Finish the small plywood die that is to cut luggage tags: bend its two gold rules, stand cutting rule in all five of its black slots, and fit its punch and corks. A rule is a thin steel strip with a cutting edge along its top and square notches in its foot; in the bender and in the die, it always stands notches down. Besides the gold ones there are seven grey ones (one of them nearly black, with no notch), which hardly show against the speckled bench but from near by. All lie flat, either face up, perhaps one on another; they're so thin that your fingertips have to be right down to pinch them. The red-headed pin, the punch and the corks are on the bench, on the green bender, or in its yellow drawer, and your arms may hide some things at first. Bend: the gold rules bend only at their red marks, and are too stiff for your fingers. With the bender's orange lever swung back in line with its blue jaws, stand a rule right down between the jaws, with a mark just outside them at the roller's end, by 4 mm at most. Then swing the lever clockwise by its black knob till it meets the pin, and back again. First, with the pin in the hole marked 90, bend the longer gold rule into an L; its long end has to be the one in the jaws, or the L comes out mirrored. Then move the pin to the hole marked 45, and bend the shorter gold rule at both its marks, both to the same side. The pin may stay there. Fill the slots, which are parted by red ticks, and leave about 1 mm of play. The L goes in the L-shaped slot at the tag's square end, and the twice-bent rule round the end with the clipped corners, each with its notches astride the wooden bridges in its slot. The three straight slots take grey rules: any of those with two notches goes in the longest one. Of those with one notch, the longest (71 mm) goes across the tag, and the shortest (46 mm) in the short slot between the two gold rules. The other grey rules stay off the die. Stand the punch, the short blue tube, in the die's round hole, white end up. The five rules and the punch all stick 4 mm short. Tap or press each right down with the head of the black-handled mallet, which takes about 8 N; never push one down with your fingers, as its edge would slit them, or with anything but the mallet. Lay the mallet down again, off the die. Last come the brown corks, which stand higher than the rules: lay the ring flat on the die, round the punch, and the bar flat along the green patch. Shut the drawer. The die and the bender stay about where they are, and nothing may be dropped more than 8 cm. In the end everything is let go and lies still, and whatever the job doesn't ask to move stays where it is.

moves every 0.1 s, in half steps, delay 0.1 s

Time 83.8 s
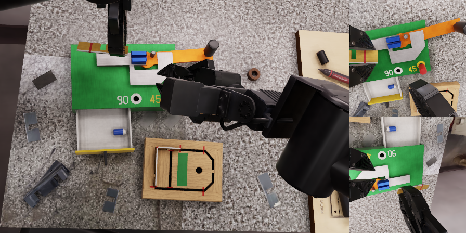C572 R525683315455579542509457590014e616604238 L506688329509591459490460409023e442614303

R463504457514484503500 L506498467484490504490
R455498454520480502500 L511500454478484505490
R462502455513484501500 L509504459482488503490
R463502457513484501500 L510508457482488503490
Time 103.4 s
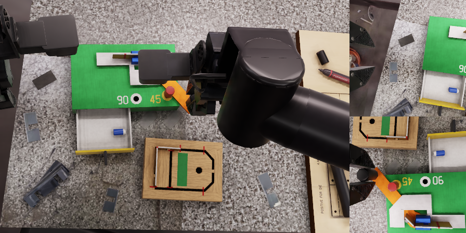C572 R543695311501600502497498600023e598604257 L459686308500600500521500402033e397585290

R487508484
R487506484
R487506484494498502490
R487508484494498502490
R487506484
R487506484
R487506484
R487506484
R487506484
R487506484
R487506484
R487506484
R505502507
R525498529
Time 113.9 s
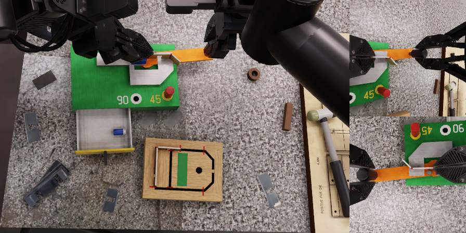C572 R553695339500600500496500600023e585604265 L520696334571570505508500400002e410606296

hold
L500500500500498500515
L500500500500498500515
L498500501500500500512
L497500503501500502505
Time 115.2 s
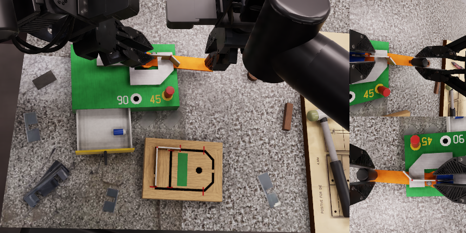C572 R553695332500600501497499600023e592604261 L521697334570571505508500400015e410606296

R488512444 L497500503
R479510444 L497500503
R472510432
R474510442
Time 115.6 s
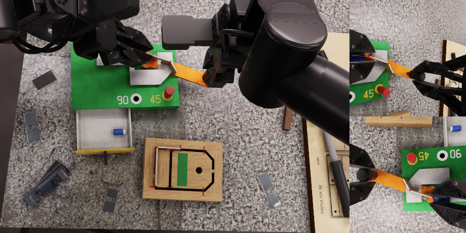C572 R551695323500600502497498600023e597605258 L521697334570571505508500400015e410606296

R472508453
R470508454
R470508454e501518493
R472508459e501518493
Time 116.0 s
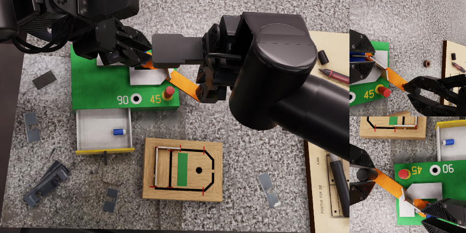C572 R548695316501600502497498600023e599605256 L520697334570571506508500400015e410606296

R476508469
R478508472
R482508477
R479508474
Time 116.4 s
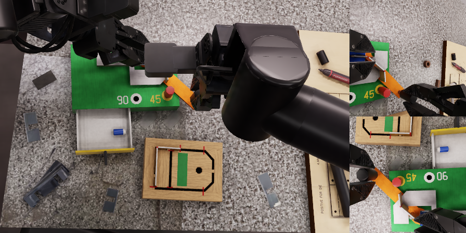C572 R545695313500600501497499600023e599607256 L520697334570571506508500400015e410606296

R482506477
R482506477
R480506478
R479506476
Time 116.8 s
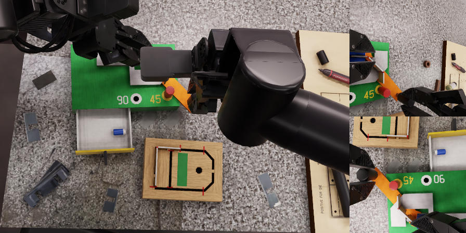C572 R544695311500600502497498600023e599607256 L520697334570571506508500400015e410606296

R483506479
R486506482
R487506484
R487506484
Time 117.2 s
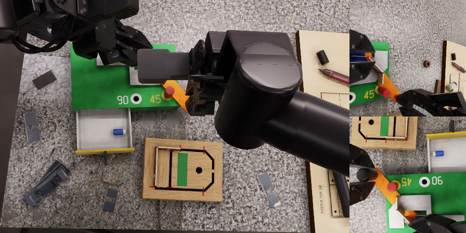C572 R543695311500600502497498600023e598608256 L520697334570571506508500400015e410606296

R487506484
R487506484
R487506484
R487506484
R487506484
R487506484
R487506484
R487506484
R487506484
R487506484
R507502506
R525498529
R529498534
R529498544
R532498556
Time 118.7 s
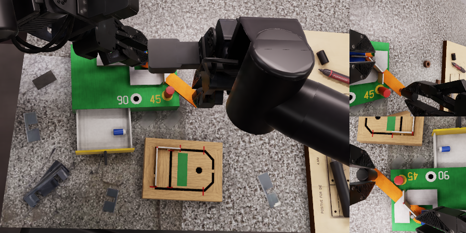C572 R547695315500600500495500600022e598606256 L520697334570571506508500400015e410606296

R524500547
R515500548
R513500553
R510500550
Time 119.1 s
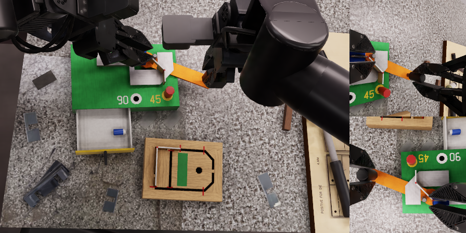C572 R552695326500600500496500600022e596605258 L520697334570571506508500400015e410606296

R503500527
R501500523
R498500527
R498500527
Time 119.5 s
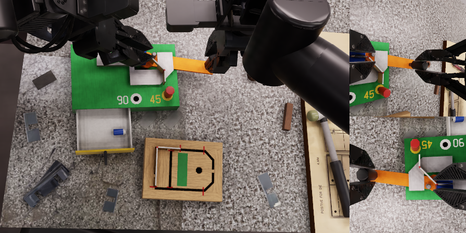C572 R553695332500600500496500600022e592605261 L520697334570571506508500400015e410606296

R498500520
R496500517
R497500514
R497500514
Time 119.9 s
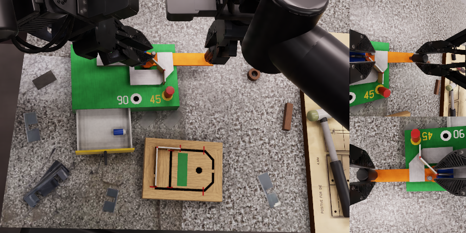C572 R553695336500600500496500600022e588605263 L520697334570571506508500400015e410606296

R497500514
R497500514
R499500507
hold
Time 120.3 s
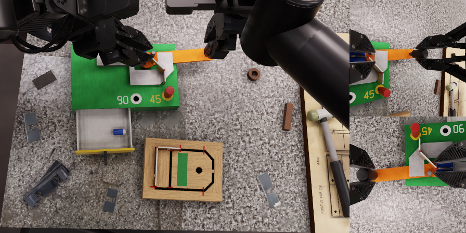C572 R553695339500600500496500600022e586605264 L520697334570571506508500400015e410606296

hold
hold
R500500500500500500518 L500500500500500500485
R500500500500500500518 L500500500500500500485
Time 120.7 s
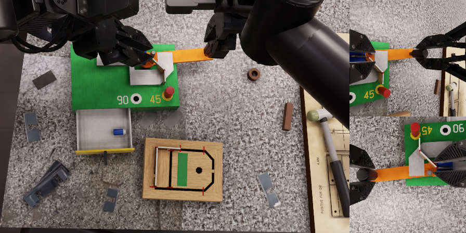C572 R553695339500600500496500600023e585605264 L520697334570571506508500400013e410606296

R500500500500500500515 L500500500500500500491
R499502498500500500506
hold
hold
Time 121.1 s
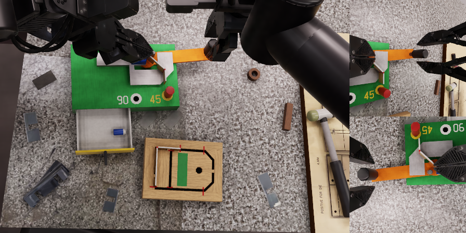C572 R553695339500600500496500600039e586605265 L520697334570571506508500400002e410606296

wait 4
R500476500 L500482500
R500452500 L501464502
R520454485 L509450490499506498499
R541470464 L518444480499512498499
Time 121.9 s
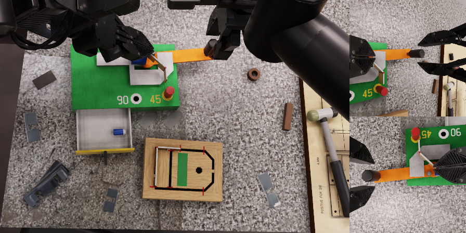C572 R553690338500600500496500600039e588603264 L520693334570571505507500400002e409604296

R536488466 L514460488502508499499
R534494467 L523480477502514499499
R540496455 L532498457500522500499
R552498453 L540500451500526500499
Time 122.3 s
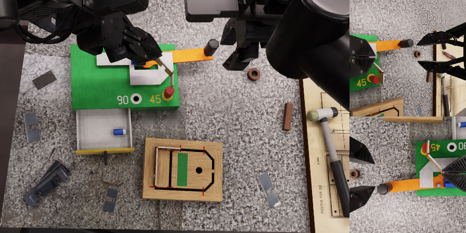C572 R560687331499600500496500600039e598601258 L524687328571571498497499400002e410602297

R549498452 L540498451502526499499
R549496450 L540498451502526499499e528516510
R549496452 L539498452500524500499e528518510
R550498453e543504448 L540500449500524500499
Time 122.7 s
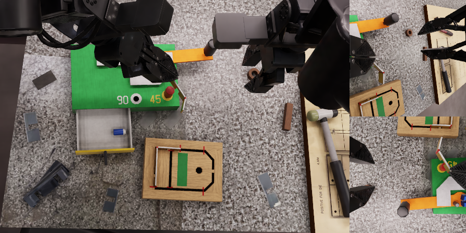C572 R571686321500600500496500600039e609599249 L532686318569571485478500402001e415603299

R551498451e544504443 L541502446500526500499
R546500449 L540500449500526500499
R546498449 L539500452500526500499
R548498448 L540498451502526499499
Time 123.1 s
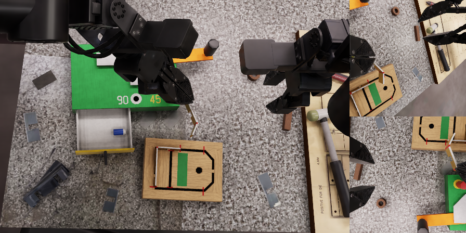C572 R581686312500600500496500600039e617599238 L539687307565571472461499408001e423605302

R549500450 L540498451502524499499
R549500450 L540498451499526498499e546516507
R550500449 L541500448500528500499e550520505
R549500450 L540500451500524500499
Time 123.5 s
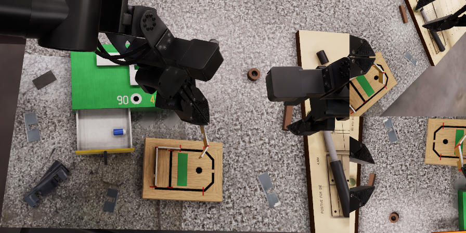C572 R590685302500600500496500600039e623597227 L546687298559571461444500417002e432606304

R527500471 L543502446499526498499
R507502491 L544506443499528498499
L534508456500520500499
L521528476500510500499
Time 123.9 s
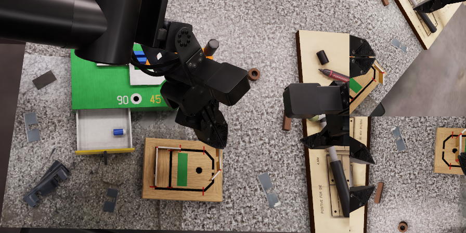C572 R595685297500600500496500600039e626596221 L554687287551570450430500428002e442609304

L508544492
L501548491498502501499
L503536492
L504528494
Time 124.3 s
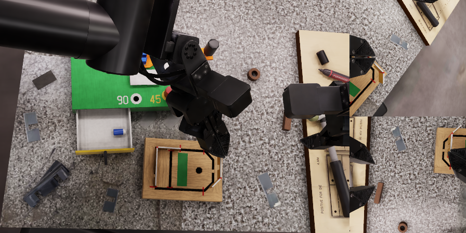C572 R595685297500600500496500600039e626596221 L556694285549570449428500431002e446613303

L502522495
L501518497
L502516499
L502516499e503518492
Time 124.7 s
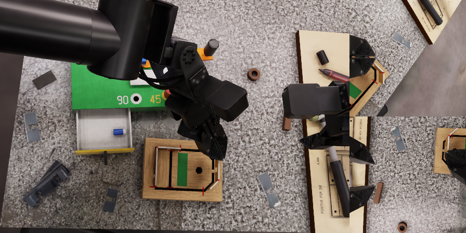C572 R595685297500600500496500600039e626596221 L556698285549570448428500431002e448616302

L502516499e503518492
L501514497
L501512497
L502506499
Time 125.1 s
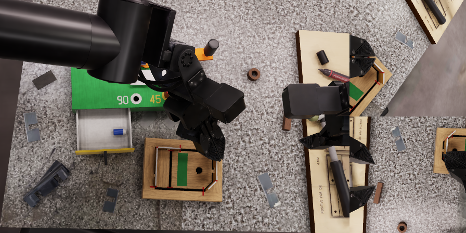C572 R595685297500600500496500600039e626596221 L556701285549570448428500431002e448618301

hold
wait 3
L501502497
L502504499500502500499
L500504500
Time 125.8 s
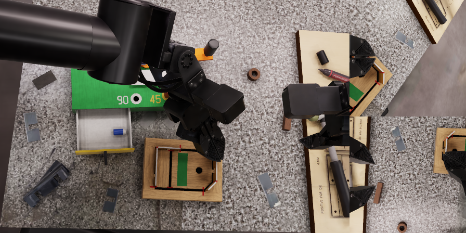C572 R595685297500600500496500600039e626596221 L556702285549570448427500431002e448618301

L500506500
L499504498
hold
hold
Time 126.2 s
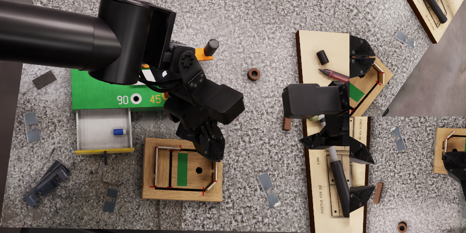C572 R595685297500600500496500600039e626596221 L556703285549570448427500431002e449619301

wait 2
L500502500
L500504500
L500504500
L500504500
L500506500
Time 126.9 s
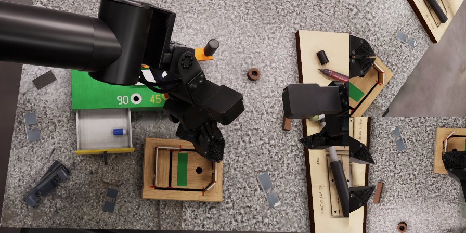C572 R595685297500600500496500600039e626596221 L556703284549570448427500432002e449619301

L498506501
hold
hold
hold
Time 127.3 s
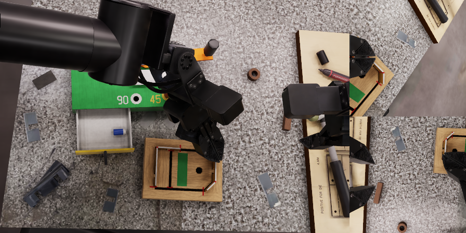C572 R595685297500600500496500600039e626596221 L556703284549570448427500432002e449620300

R498504494500484500496 L500506500
R495510487500466500500 L500508500
R501514482500462500500 L500506500
R503512481500464500500
R502512484499464498500 L500500500501500502514
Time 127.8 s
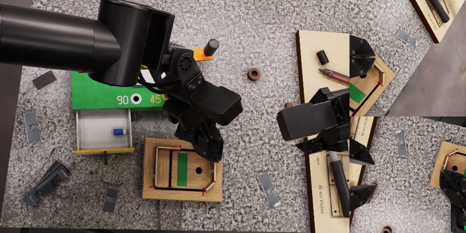C572 R593688294499600500472500596036e626596220 L556705285549570448427500431002e450620300

R500512485499462498500 L502498499500500500512
R500512485500462500500 L502476499502500499509
R500512485500464500500 L503454501
R503512486500464500500 L502462506
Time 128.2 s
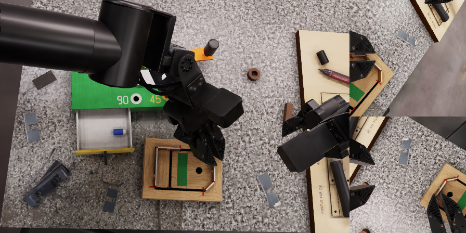C572 R591690291500600500445500584036e627596219 L555703284548571448427499432012e449619301

R501512487500462500500 L501484508
R499512487500462500500e499510503 L500498504
R497510486500462500500e497512503
R496512484500464500500
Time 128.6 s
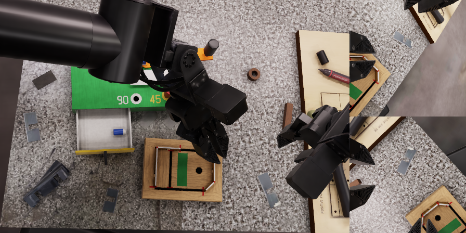C572 R591693287500600500423500564036e626596220 L556699284549571449427500432012e448617302

R495512487500464500500
R497514486500462500500
R497512486500462500500
R497510488500462500500
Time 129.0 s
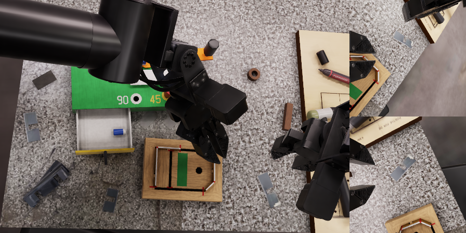C572 R589696284499600499408500540036e626597222 L556699284549571449427500432012e448617302

R495510489500462500500
R497512488500462500500
R495512487500462500500
R495510487500462500500
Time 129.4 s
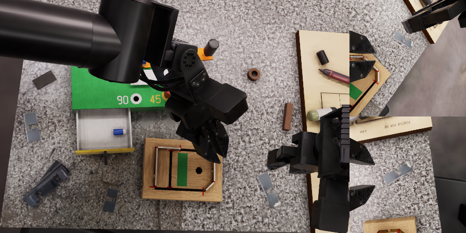C572 R588699280499600499401500512036e624597225 L556699284549571449427500431012e448617302

R495510487502460499500
R493510488502460499500
R490510487500462500500e494514507
R490512487500462500500e494516507
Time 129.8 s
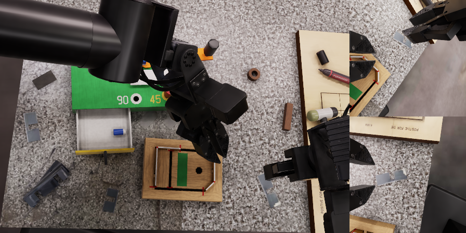C572 R587701277501600500402501483036e623598227 L556699284549571449427500431012e448617302

R488514486499464503500
R490514491499478503500
R496514500500492500500
R498514501
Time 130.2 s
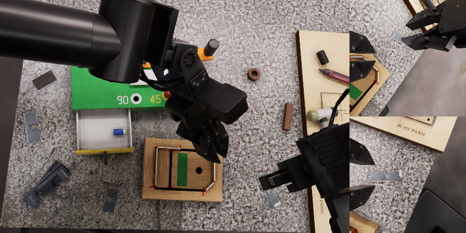C572 R586704275500600499407500463036e623600228 L556699284549571449427500431012e448617302

R498514501
R502514499
R502514499500498500500
R500512500
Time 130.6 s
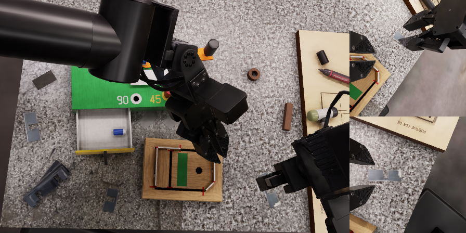C572 R586707275500600499408500462036e622601228 L556699284549571449427500431012e448617302

R500506500
hold
hold
hold
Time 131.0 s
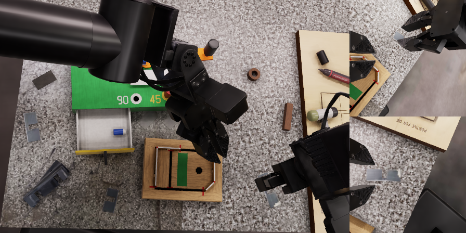C572 R585708275500600499408500461036e622602229 L556699284549571449427500431012e448617302

R501510502
R501516502500504500500
R499518498
R499516498500504500500
R497514499
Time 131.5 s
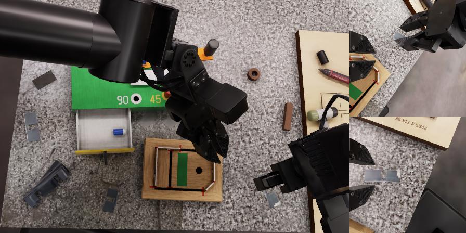C572 R586711275500600499407500463036e621603229 L556699284549571449427500431012e448617302

R498514496
R500514496
R500510496
R501504497
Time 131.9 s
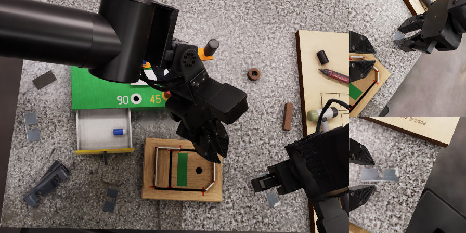C572 R585714274500600499407500464036e621604229 L556699284549571449427500431012e448617302

hold
R500500500500502500477
R500500500500502500477
R503500501500500500483
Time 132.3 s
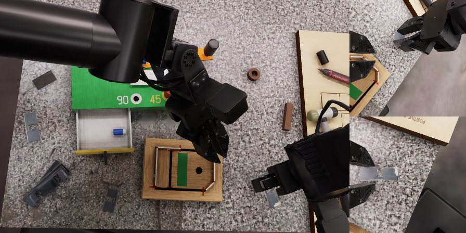C572 R585714274500600499407500464026e621604229 L556699284549571449427500431012e448617302

R503500501500500500492
R503500501500500500492
R503500501502500499492
hold
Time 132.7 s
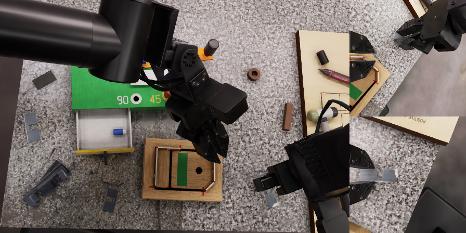C572 R585714274500600499407499464022e621604229 L556699284549571449427500431012e448617302

hold
hold
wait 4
R502482499
R502464499
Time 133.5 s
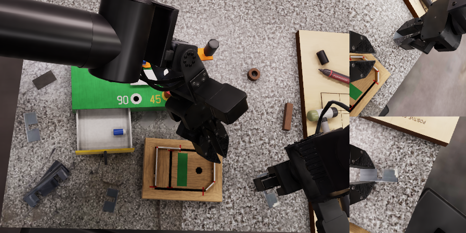C572 R585713274500600500407500464022e621604228 L556699284549571449427500431012e448617302

R480462515497504514490
R458470524495506526490
R448474530494508533490
R441476531493508535490
